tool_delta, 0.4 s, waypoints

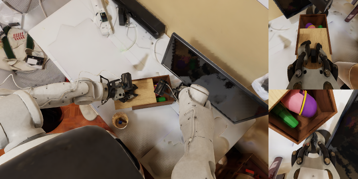R 206 985 267, -8 92 38, 44 -31 85, 0. L 3 951 256, 86 49 12, 14 0 -99, 17. Camera 1041, 0 96 27, 100 0 0

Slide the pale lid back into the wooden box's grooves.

R500500500500501501500 L512499521500500500493
